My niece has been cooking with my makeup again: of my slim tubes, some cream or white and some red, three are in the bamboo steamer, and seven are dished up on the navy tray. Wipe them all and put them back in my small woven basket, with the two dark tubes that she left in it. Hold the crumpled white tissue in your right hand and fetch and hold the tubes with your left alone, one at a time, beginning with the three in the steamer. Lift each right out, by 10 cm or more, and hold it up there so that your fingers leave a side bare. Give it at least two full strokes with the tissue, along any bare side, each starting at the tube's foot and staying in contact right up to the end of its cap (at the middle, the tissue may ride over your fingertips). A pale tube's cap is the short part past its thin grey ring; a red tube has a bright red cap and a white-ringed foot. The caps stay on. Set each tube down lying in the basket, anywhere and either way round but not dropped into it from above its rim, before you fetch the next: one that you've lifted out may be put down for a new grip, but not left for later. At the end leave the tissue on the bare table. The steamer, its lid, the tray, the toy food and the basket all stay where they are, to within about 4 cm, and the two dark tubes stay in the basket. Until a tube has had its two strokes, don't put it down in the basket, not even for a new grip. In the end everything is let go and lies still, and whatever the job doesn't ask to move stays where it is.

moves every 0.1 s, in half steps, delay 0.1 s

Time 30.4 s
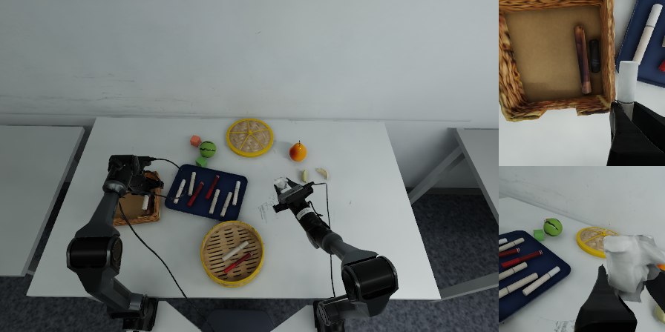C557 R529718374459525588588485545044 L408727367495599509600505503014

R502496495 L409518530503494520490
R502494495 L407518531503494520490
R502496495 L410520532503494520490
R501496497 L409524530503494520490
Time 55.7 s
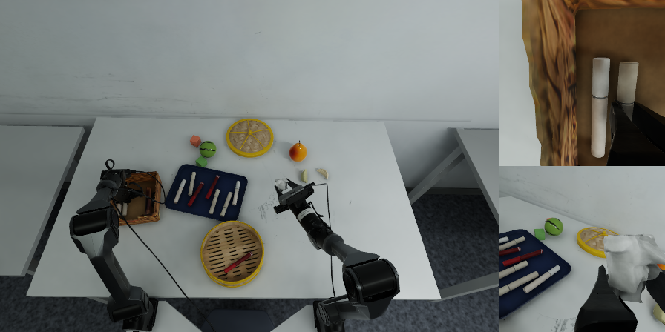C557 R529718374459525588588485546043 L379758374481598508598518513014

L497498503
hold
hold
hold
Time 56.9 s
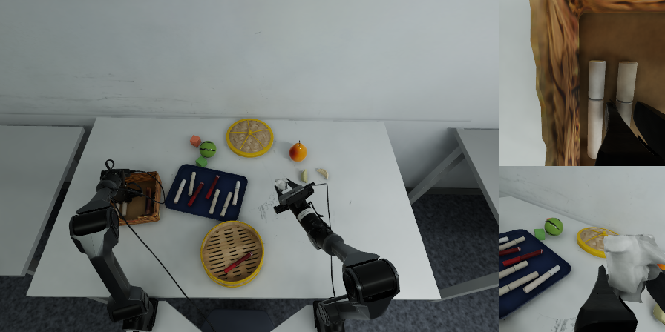C557 R529718374459525588588485546043 L379757375480598509597518513024

L521410488499504498500
L529380485499510498500
L552388479499518496500
L573410472498526494500
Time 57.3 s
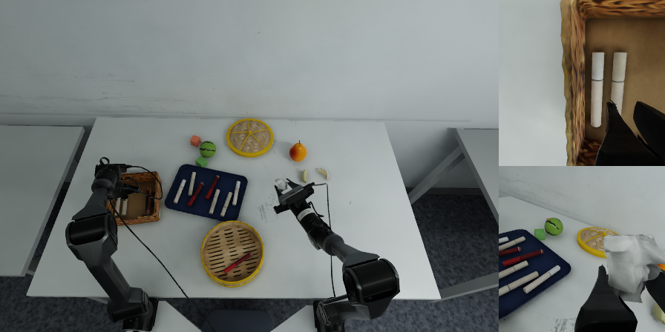C557 R529718374459525588588485546043 L381741372480598509598519511024

L585448465497526492500
L590476461497526492500
L589496458495524493500
L589502458495522493500
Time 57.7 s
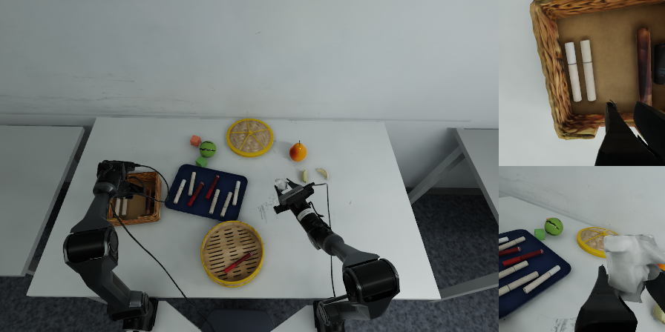C557 R529718374459525588588485546043 L394734366483598511598517496024

L588500460497522492500
L588500462498522494500
L587500463500524494500
L587500463500522494500
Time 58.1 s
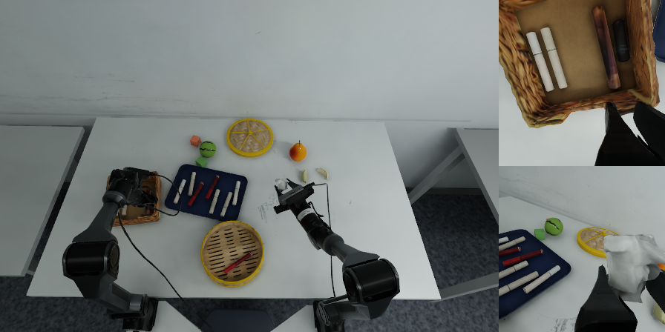C557 R529718374459525588588485546043 L407734359486598511597515483024

L585500465500522494500
L587500465499520492500
L587500463499520492500
L586500461499520492500
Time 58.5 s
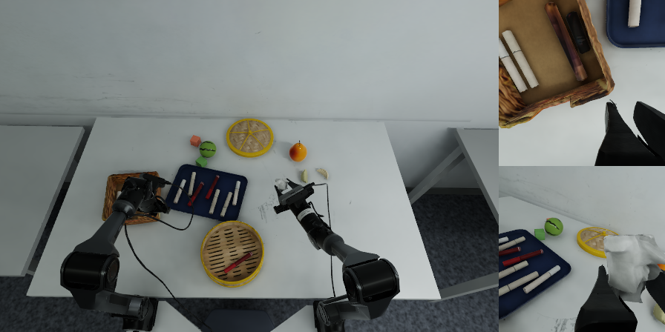C557 R529718374459525588588485546043 L420734354490599512595513471024

L586500461500520494500
L586500461500520494500
L585500459500520494500
L585500459497520492500
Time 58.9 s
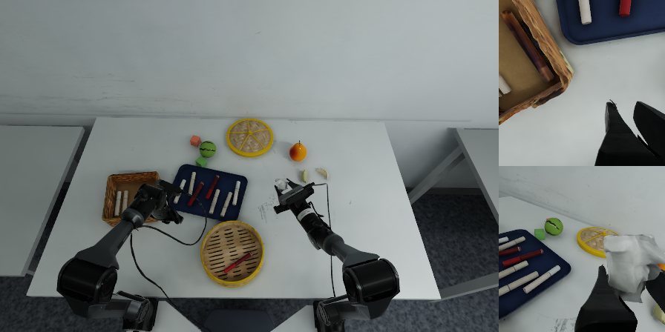C557 R529718374459525588588485546043 L433734347493599513591511459024

L585502459497520492500
L585502457497520492500
L584502455497520492500
L584500455498520494500
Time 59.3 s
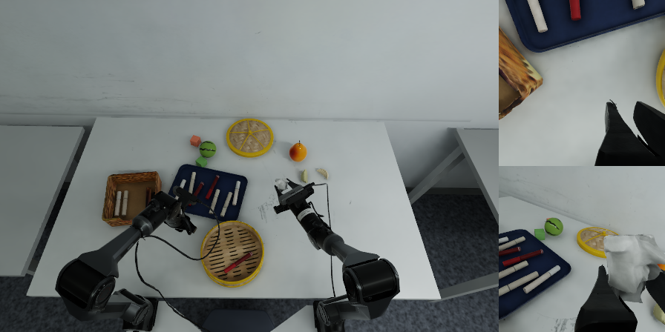C557 R529718374459525588588485546043 L446735341497599513585509448024

L584500455498520494500
L584500455498518494500
L585500457497518492500
L585500459495520493500
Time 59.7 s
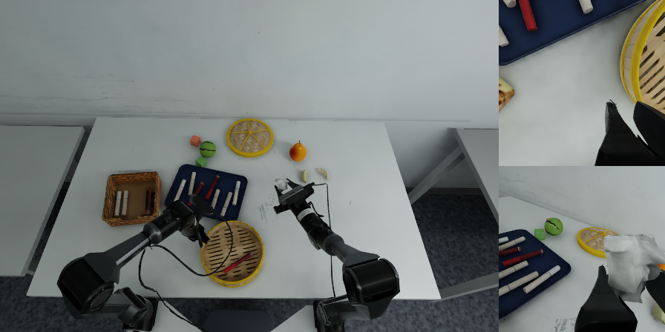C557 R529718374459525588588485546043 L459735334500599513579508439024

L588500460495520493500
L587500458496520495500
L587502458496520495500
L586502456496520495500
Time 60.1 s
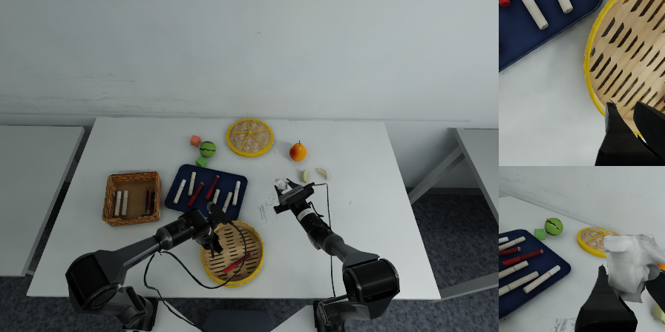C557 R529718374459525588588485546043 L472735328504599511571505429024

L586504456496520495500
L586506456496520495500
L561506470496512495500
L550518474498512494500
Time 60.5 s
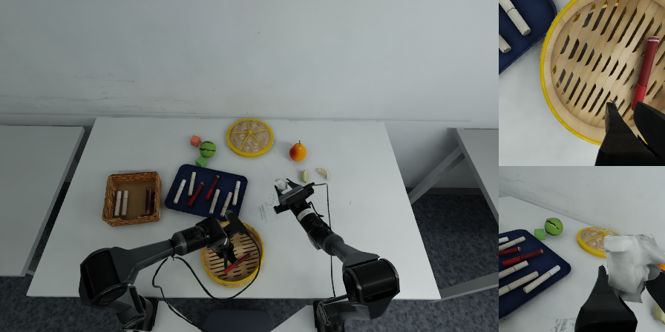C557 R529718374459525588588485546043 L484736322506599510562504422024

L547528477498512494500
L547532477496512495500
L534524482497508497500
L522524486497506497500
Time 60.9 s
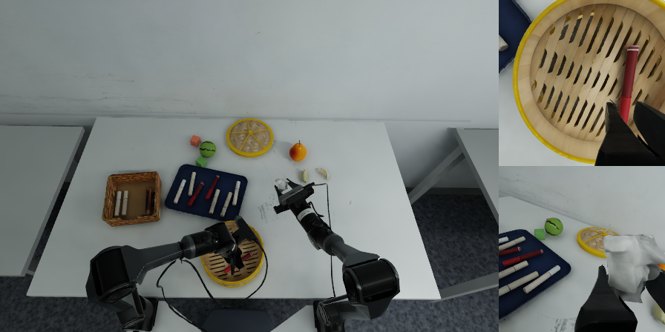C557 R529718374459525588588485546043 L489740320508599509559503419024

L519526487497506499500
L514530486497506499500
L512528485
L511526488
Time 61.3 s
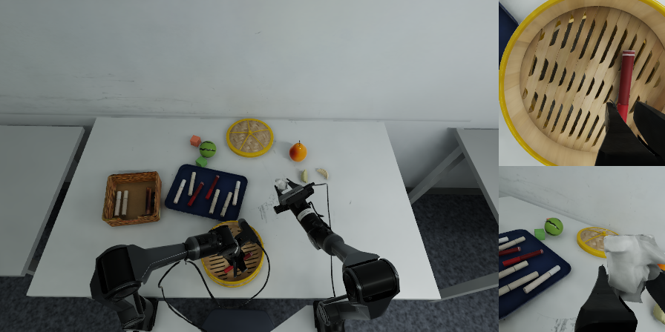C557 R529718374459525588588485546043 L491743319510599509557502418024

L511524488
L509524488
L509524488
L507518489
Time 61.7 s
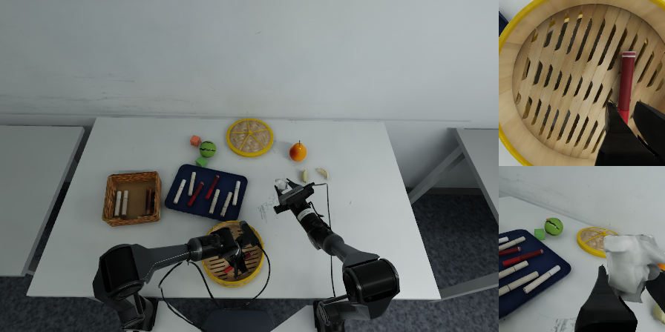C557 R529718374459525588588485546043 L492745319510599509557502418024

L507514489
L505510490
L505508490
L503508490
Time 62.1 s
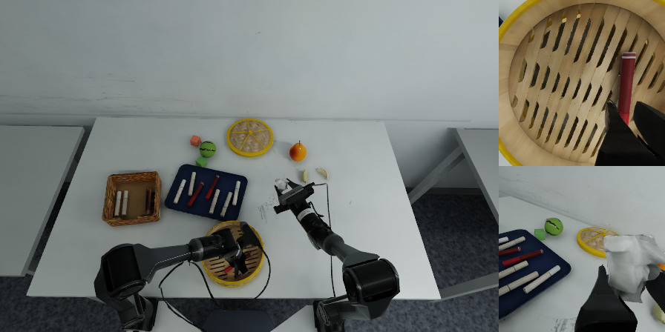C557 R529718374459525588588485546043 L492746319510599509556502417024

L503508490
L504506492
L502504495
L501502497
hold
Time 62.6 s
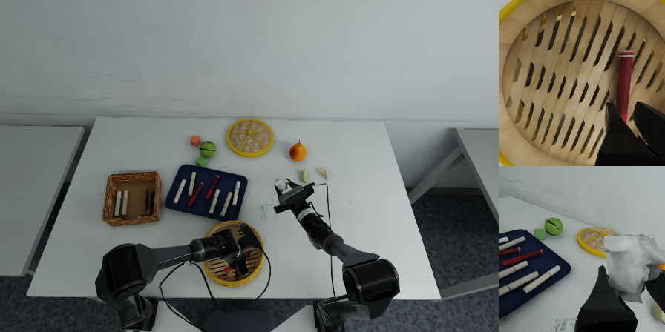C557 R529718374459525588588485546043 L492747318510599508556501417024

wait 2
L504504499500502500507
L508510497500502500507
L508508497
L508510497
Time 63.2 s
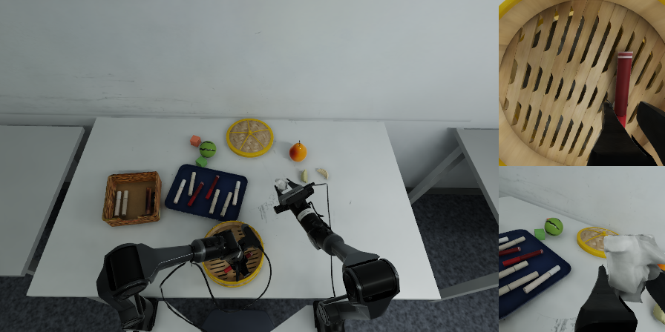C557 R529718374459525588588485546043 L493748317510599508555501417030

L508510499
L506508500
L504510501
L505512502
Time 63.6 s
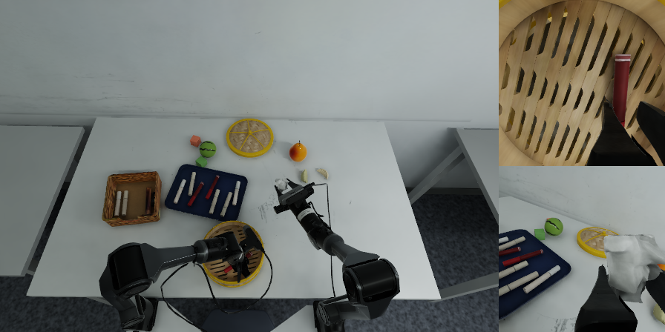C557 R529718374459525588588485546043 L494750317510599508555501416030

L503510503
L503512501
L501514502
L501512502
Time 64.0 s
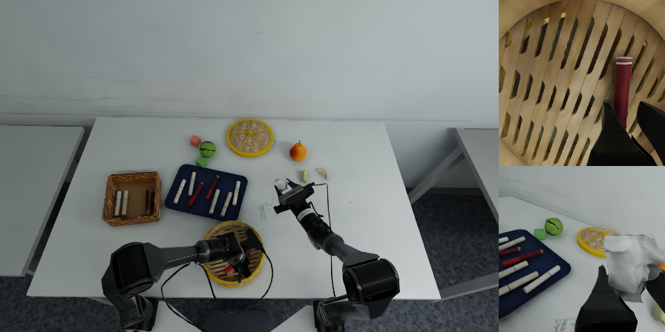C557 R529718374459525588588485546043 L495752317510599508555501416030

L501506502
hold
hold
hold
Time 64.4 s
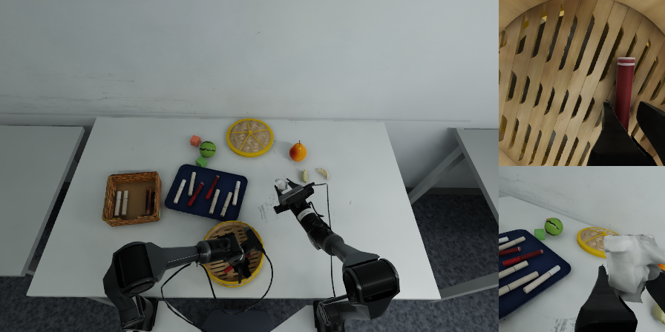C557 R529718374459525588588485546043 L495753317510599508555501416030

L501498502500498500470
L501498502500498500470
L498480501500498500486
L495464498500498500488
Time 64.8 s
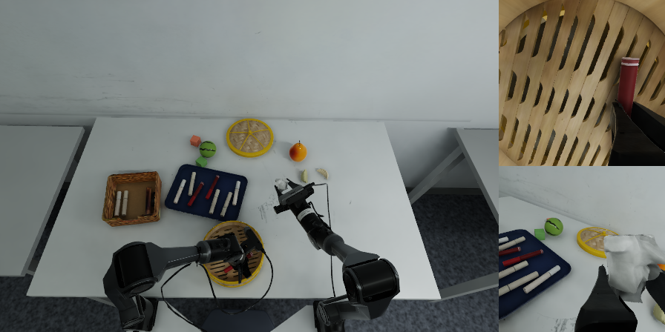C557 R529718374459525588588485546043 L495753317510599508556501417013

L489436500499490496488
L488412502497482492488
L489408504498478488490
R489502500500498500500 L481412517496472489490
